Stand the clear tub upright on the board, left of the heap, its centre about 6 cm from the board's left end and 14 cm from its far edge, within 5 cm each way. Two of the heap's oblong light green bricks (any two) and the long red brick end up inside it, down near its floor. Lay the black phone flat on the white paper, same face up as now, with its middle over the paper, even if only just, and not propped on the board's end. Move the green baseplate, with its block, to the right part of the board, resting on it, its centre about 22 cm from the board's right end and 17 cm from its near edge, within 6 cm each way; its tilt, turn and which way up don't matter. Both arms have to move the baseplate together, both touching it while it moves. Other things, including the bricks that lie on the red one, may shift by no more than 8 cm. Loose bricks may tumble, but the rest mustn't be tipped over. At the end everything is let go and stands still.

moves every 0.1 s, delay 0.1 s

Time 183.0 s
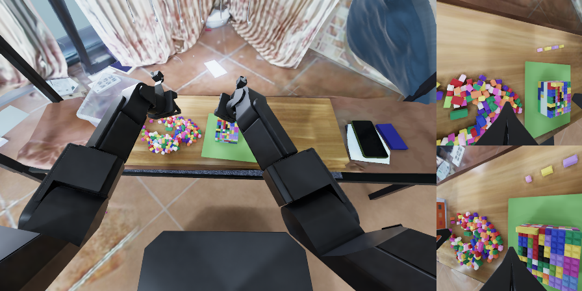C561 R503633354457582538586549491000e558598267 L469633360547580537588453490000e424592267

hold
R500501499500500500506
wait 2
B499495501
B497490501
B496486500
B494482500
B494481500
B493480500
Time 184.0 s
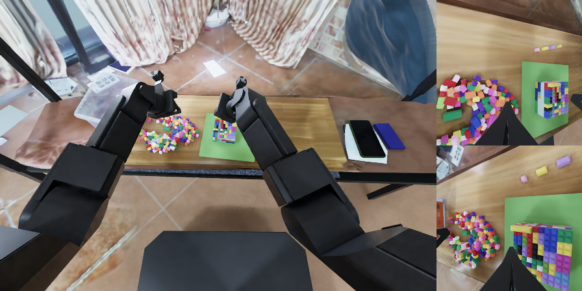C560 R504635355458582539587549491000e558600268 L470635361548580537588453489000e424594268

B493480500
B493480500
B493480500
B493480500
B493481500
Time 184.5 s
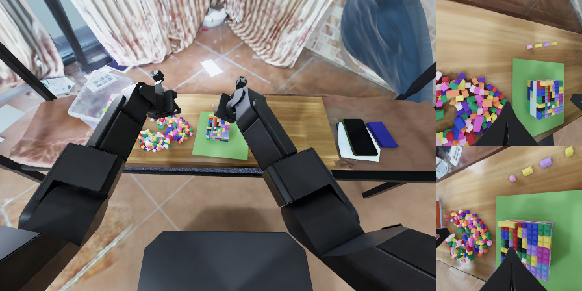C560 R502634357458582539587549491000e556599269 L468634363547580537588453490000e422592270

B493481500
B494481500
B494480500
B494480500
B493480500
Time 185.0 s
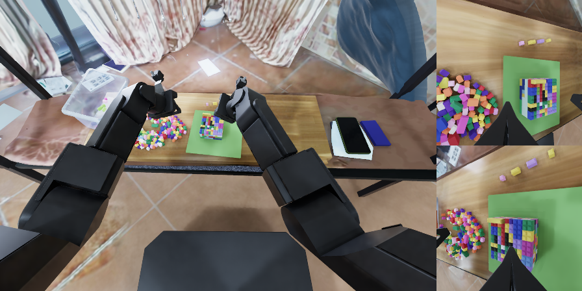C560 R499631356457582538587549492000e555596270 L465631361547580538588453491000e421590268

B493480500
B493480500
B493480500
B493481500
B493481500
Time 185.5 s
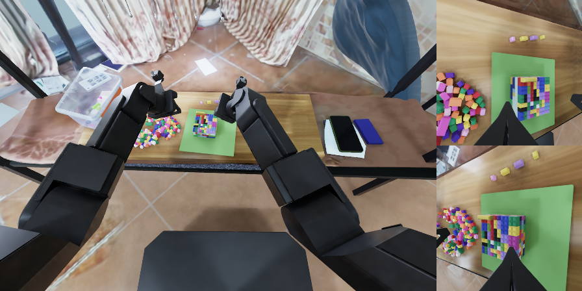C560 R499638353457582538587549492000e554603266 L465638358547580537588453491000e420597265

B495485500
B496490500
B498494500
hold
hold
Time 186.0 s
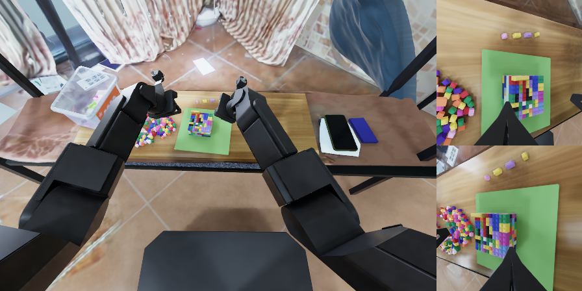C561 R503634352457582538587549491000e557599265 L469634357547580537588453490000e424593265

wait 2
R497512502 L501513500
R496524503 L502525500
R494537501497500501500 L504537498
R492540501496500501500 L506540498
R487527502496501501500e494493513 L510530497498500500500
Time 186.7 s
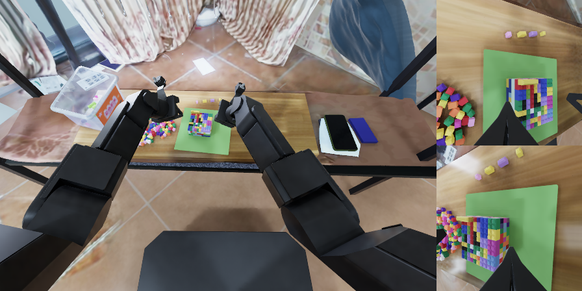C561 R503645353459582540588548493000e557599266 L470644358548579539587451490000e425593265

R482513503497500502500e493492515 L512519497
R481502505 L514509498
R480501503 L517506497
R490500502 L519504499
R504500503 L521503502
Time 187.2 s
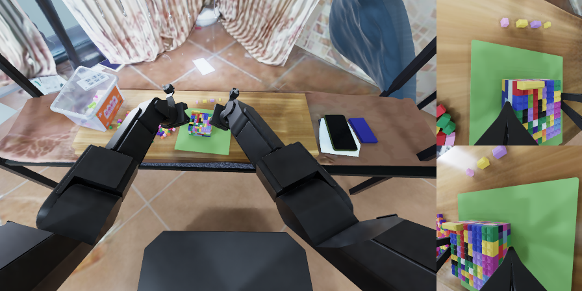C561 R497649355458582539587549491000e555596270 L476648358548579538587451492000e430594267

R515499506 L525502504
R519499508e519496508 L531502505
R520497509e520495508 L531502504
R520496509 L530503503
R517496508 L527503504
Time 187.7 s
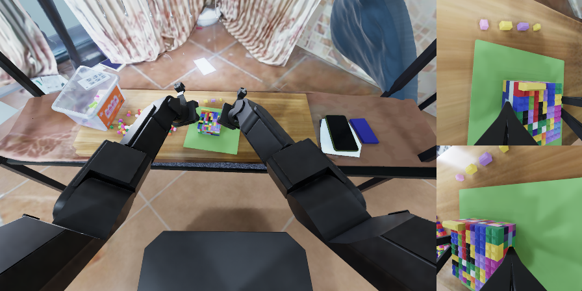C561 R507650357458583538587548490000e561595271 L486647360548579539587451491000e436594270

R515496508 L525503504
R517495509 L527503504
R518495510 L529503503
R519496510 L529503503
R518495511 L529503503
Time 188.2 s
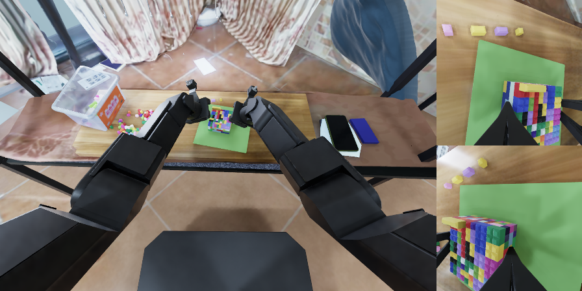C561 R517650359458583537587548492000e568594272 L496647363548579539587451492000e444593275

R518495511 L528503503
R519496511 L528503503
R518496510 L529503503
R519496510 L529503502
R519496509 L529503502
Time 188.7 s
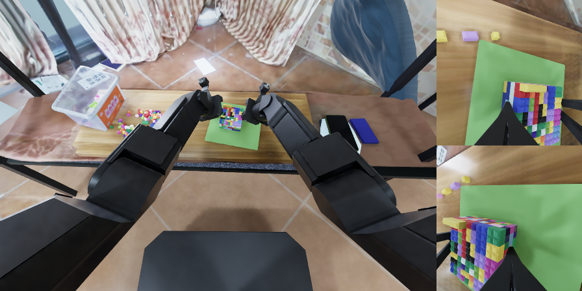C561 R527650362458583537587548492000e574592273 L506648366548579539587451492000e451590280

R518496510 L529503502
R518497510 L529503502
R519497510 L529502502
R519497509 L529503502
R518497509 L529503502
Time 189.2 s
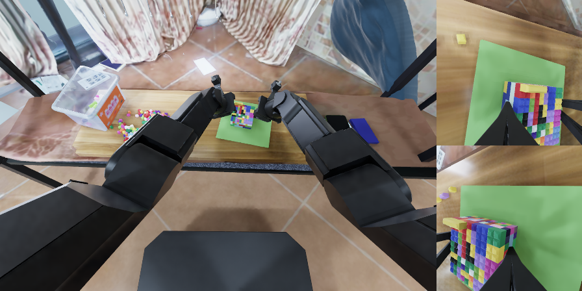C561 R538650365458583538587548492000e579589274 L517648369548578539587451492000e460585285

R517497509 L526503501
R516497509 L524503499
R516496505 L508502498
R517494502 L492500498
R518487501501501501514 L481493501500501501514
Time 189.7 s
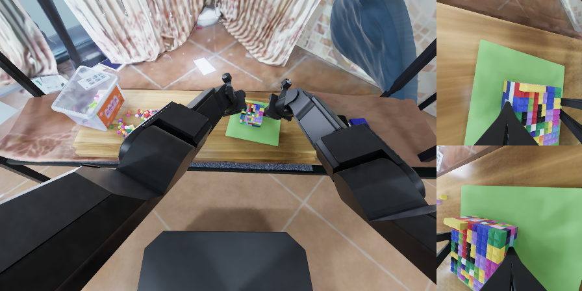C561 R546649366458583537587548492000e584587275 L524646370549579537586451491000e464580289

R522481500501502501509 L474488503501500501509e474510494
R518467502502501502526 L474478503502499501528e471511492
R514463498501500502520 L477469502503501503521
R509467499502500502522 L489468502503501500522
R506473502503500502512 L494474502503501500512
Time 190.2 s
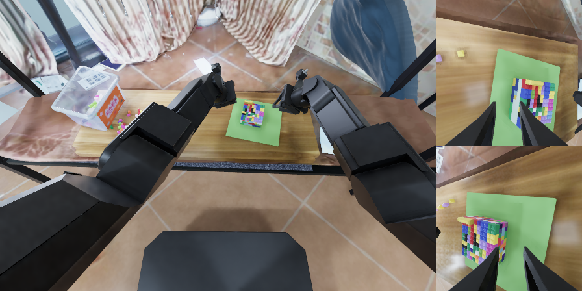C561 R556635366459583537588547491034e590586273 L515634372548579537587451492033e456583287

R501487499501500502506 L495490499502501501506
R500496499 L493501499
L492509496
R499501498 L493510496
R499501498 L493509497
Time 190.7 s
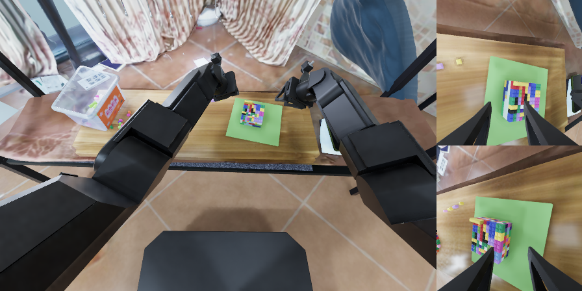C561 R556632366458583538588548492039e592586272 L515630373549578538586450490038e454583286

R499501498 L493508497
L495507497
L498504498
hold
hold
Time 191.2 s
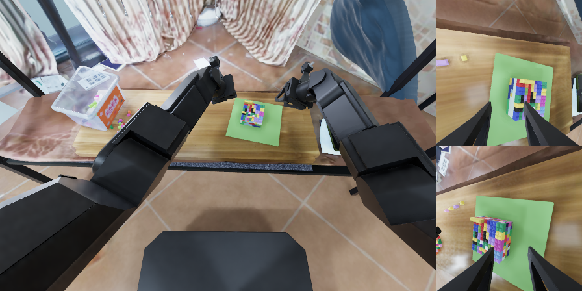C561 R556632366457582538587549492039e592586271 L513632372548579538587452491038e453584286

hold
hold
hold
hold
hold
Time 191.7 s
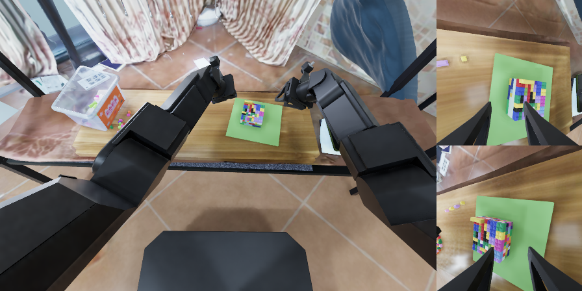C561 R556632366457582538587549492039e592586271 L513632372548579538587452491038e453584286

hold
hold
hold
hold
hold
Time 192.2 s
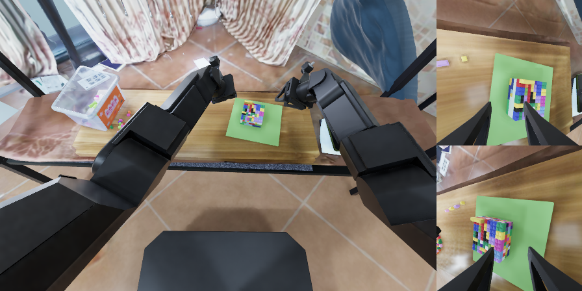C561 R556632366457582538587549492039e592586271 L513632372548579538587452491038e453584286

hold
hold
hold
hold
hold
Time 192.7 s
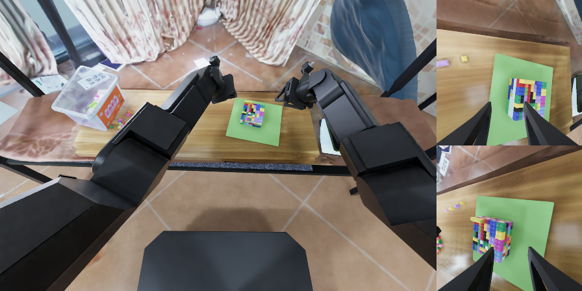C561 R556632366457582538587549492039e592586271 L513632372548579538587452491038e453584286

done
